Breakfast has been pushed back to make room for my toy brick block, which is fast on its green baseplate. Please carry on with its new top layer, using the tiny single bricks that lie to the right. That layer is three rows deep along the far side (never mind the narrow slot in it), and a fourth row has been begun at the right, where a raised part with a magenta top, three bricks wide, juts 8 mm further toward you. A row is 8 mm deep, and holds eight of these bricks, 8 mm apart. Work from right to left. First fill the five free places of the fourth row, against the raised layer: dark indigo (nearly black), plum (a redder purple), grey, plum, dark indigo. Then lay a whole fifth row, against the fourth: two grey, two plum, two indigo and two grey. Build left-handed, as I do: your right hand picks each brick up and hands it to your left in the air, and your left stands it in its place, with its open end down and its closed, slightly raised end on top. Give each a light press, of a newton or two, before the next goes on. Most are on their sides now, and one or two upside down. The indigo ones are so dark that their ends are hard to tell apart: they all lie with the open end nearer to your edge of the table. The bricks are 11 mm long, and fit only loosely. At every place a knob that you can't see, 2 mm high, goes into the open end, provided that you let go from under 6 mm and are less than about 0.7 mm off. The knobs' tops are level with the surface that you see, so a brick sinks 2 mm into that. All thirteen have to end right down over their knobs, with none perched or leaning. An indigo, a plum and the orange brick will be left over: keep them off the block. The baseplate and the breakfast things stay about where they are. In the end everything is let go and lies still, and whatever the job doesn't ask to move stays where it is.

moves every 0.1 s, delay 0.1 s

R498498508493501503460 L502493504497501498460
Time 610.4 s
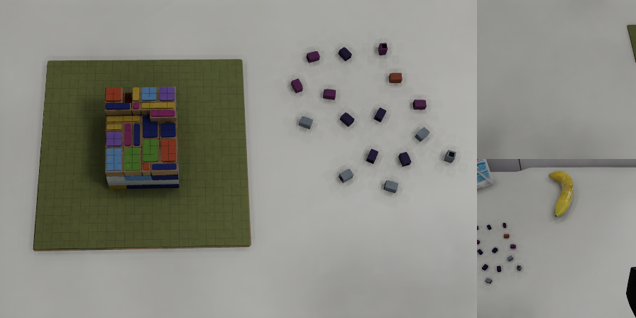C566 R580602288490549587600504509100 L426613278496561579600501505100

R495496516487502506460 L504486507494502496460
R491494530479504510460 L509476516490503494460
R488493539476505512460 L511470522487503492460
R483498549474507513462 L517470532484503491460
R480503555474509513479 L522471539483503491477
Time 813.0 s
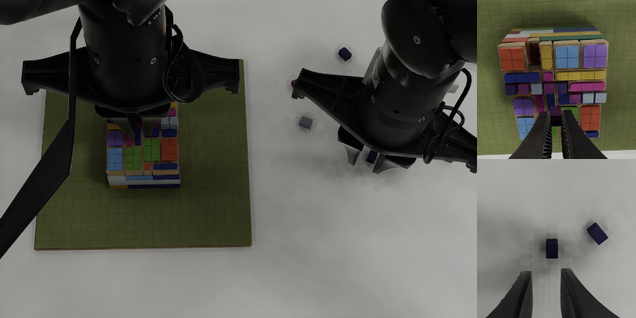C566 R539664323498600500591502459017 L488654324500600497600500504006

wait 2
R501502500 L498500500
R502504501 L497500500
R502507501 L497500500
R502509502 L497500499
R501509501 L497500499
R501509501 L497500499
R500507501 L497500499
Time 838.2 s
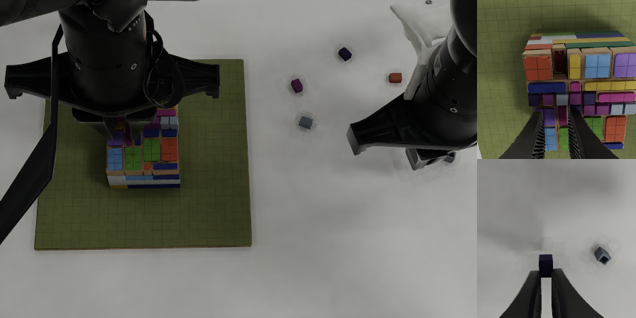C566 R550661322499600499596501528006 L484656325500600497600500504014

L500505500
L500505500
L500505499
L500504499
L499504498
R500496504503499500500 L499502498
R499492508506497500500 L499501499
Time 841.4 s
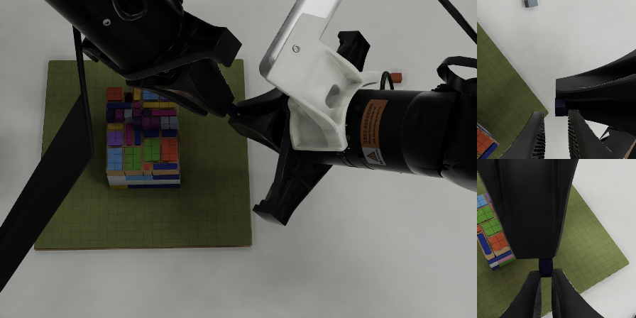C566 R508648324435566538544492590006 L504643324561577479567436462014

L500498498
L500498499
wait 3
L501500499
L502502499
L503503499
L503504499
L503505500
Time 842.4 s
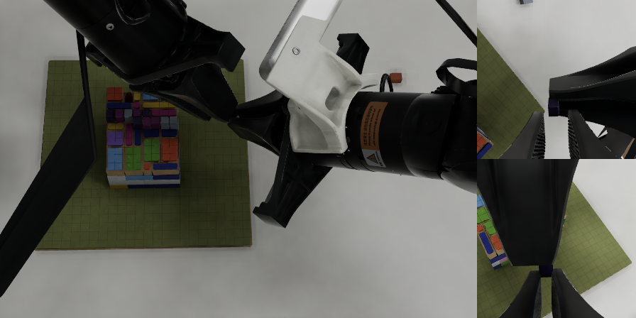C566 R508648323435566538544492590006 L505643323561576478566436462014

L502506501
L502506502
L502506502
L501506502
L501506503
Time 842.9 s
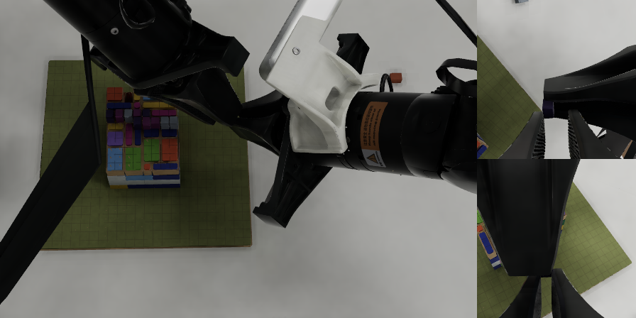C566 R508648323435566538544492590006 L506643322561576477566435462014

L500505503
L500505503
L500504503
L500503502
hold
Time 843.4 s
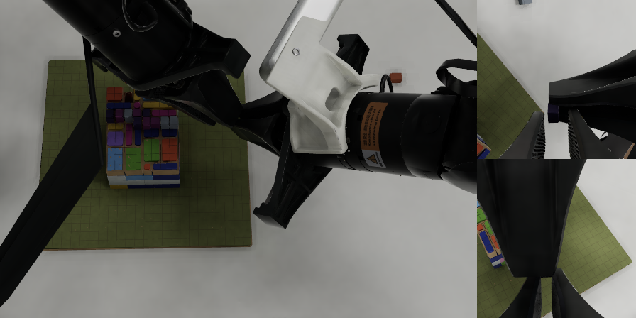C566 R508648323435566538544492590006 L506645322561576478567436462014

hold
hold
hold
L500499500500500500492
L500500500500500500492
hold
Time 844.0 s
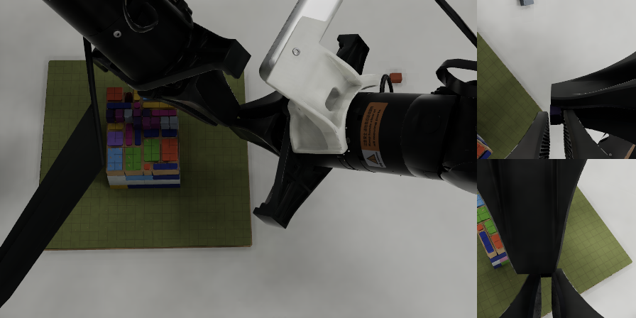C566 R508648323435566538544492590006 L506645323561576478567436462007

hold
hold
hold
L500499500500500500506
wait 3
R500499500500500500514
R500499500500500500510
R500499500500500500505
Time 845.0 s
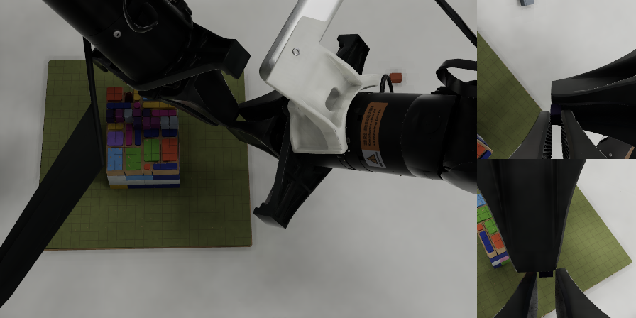C566 R508648323435566538544492590014 L506645323561576478567436462006

hold
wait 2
R510497507501503496500 L489496498497498506500
R521494514502505491500 L478492496495496511500
R532497528503509482500 L468496492494492521500
R540501541503512476500 L461502490495489528500
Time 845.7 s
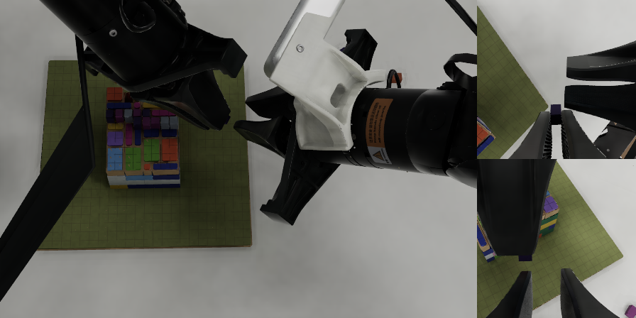C566 R511647325439569540544488589017 L503644321556579476572439467006

R547508545498514469500 L459508494498484534500
R552512543494514465500 L459512496501481536500
R548519524483510465500 L462512503506478534500
R543523506474507467500 L465511508510477532500
R527523485467500474500 L475513515512480525500
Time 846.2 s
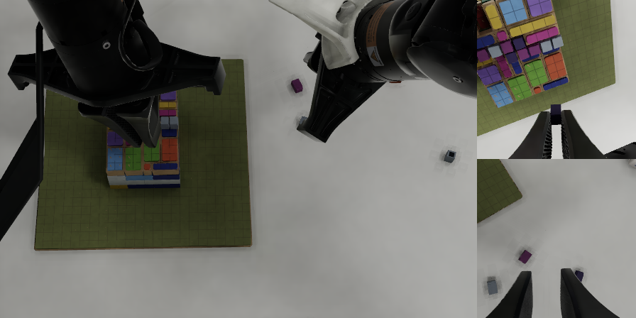C566 R528650342479588543548471582017 L488648319521596483597477488006

R515521473464495480500 L483514520513483520500
R505522470467492488500 L492512518510490511500
R500523470471492494500 L497511514507495506500
R500519480481495498500 L501507511504499502500
R501513489490498499500 L502505509
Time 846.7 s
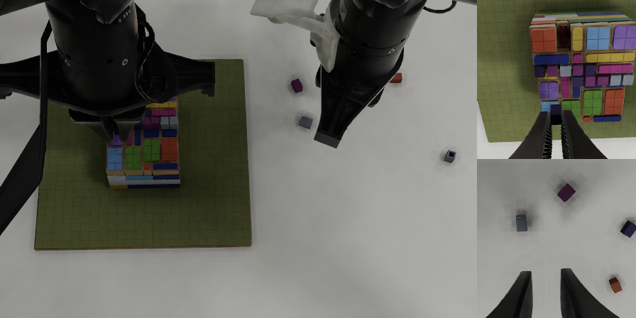C566 R532658334501600505538495592017 L483652322501600495600499504006

R501508495495500500500 L502503508
R501506498 L501502508
R501505499 L501501507
R501504499 L501501507
R501503499 L501501507
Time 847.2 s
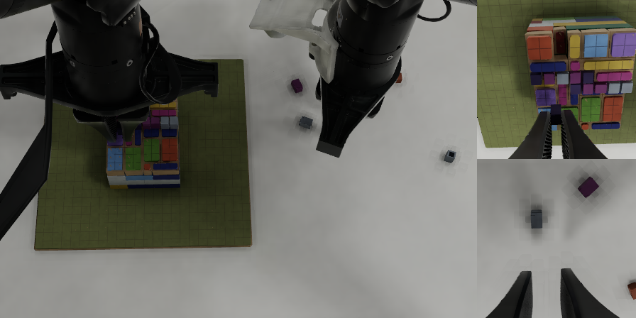C566 R533660332501600500537499593017 L484653323501600495600500504006

R500503499 L500501506
R500502499 L500500505
L500500503
hold
hold
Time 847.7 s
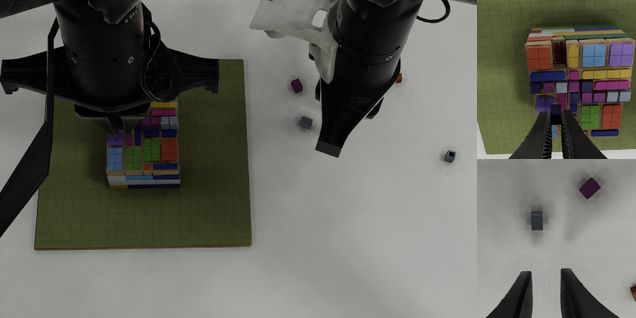C566 R533661332501600499537501593017 L484653324500600497600500504006

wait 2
L501502501
L501503501
L502504502
L502504502
L502504502
L502504502
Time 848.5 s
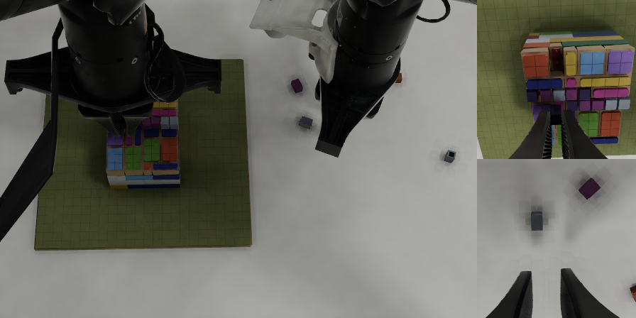C566 R533661332501600499537501593017 L484655325500600497600500504006

L502503502
L502502501
hold
hold
hold
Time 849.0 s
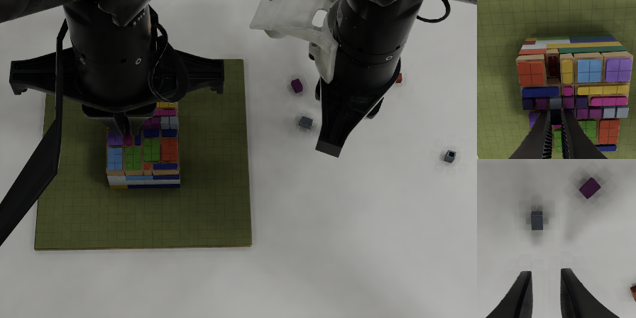C566 R533661332501600499537501593017 L485656326500600497600500504006

hold
hold
hold
hold
hold
L499500501
L497500501
L498500501
L498500501
L498500501
L498500501
L498500501
L498500501
L498500501
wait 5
L499500500500499500514
L499500500500499500508
hold
hold
hold
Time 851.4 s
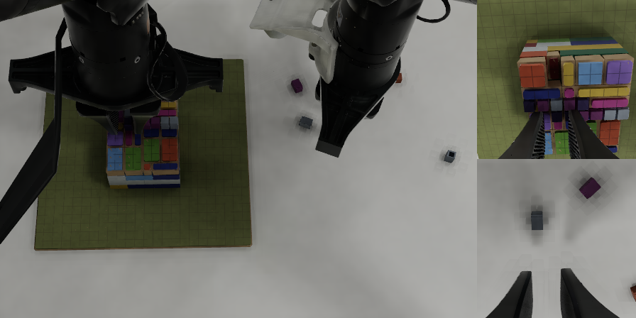C566 R533661332501600499537501593017 L484656326500600497600500504014

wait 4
L500498500
L500495500
L495493497
L490490493
L488492492
L487495492
L493499496
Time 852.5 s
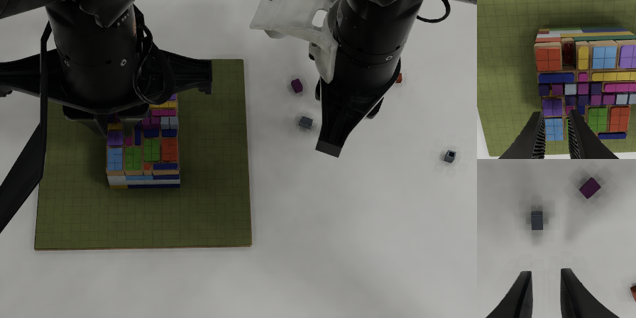C566 R533661332501600499537501593017 L482654324500600497600500505014

L498502501
L502502503
L503503504
L502504503
L502504503
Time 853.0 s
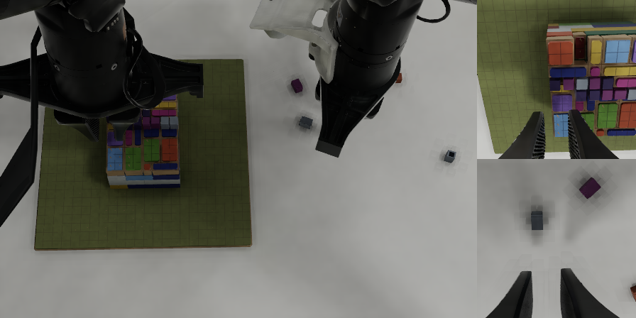C566 R533661332501600499537501593017 L481654323500600497600500505014

L502503503
L502502503
L502502503
L502501503
L502501502
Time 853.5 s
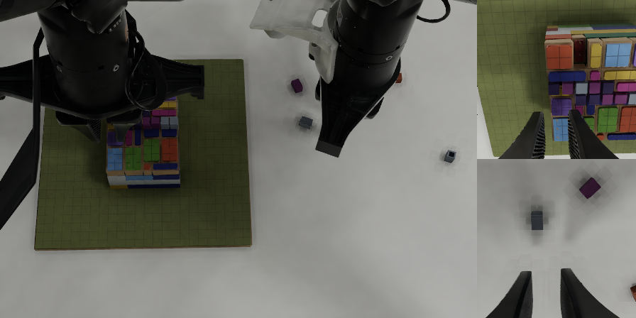C566 R533661332501600499537501593017 L481655324500600497600500505014

hold
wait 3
L501501501
L501502502
L502502502
L501502502
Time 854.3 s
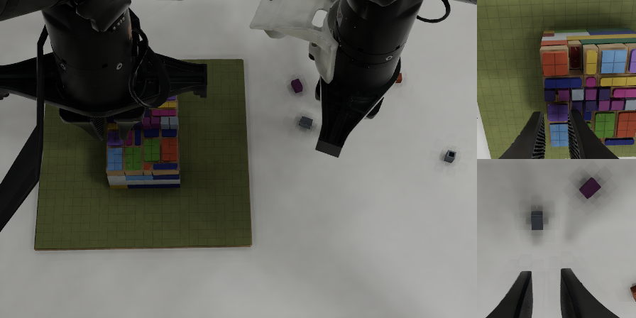C566 R533661332501600499537501593017 L481656324500600497600500504014

L501503501
L501503500
L500504500
L500505499
L500505499
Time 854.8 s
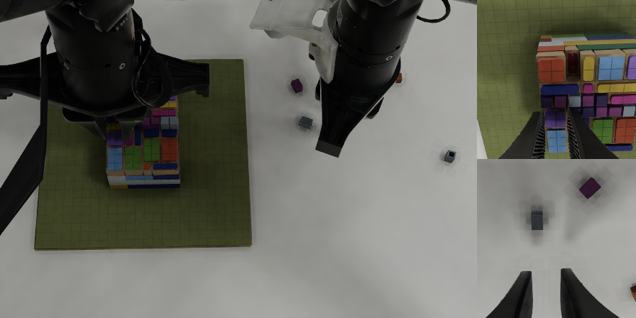C566 R533661332501600499537501593017 L482656325501600498600500504014

L499504499
L499504498
L499504498
L499502498
L499500498
L499497498
L499493498
L499485498
L499477499
L499470498
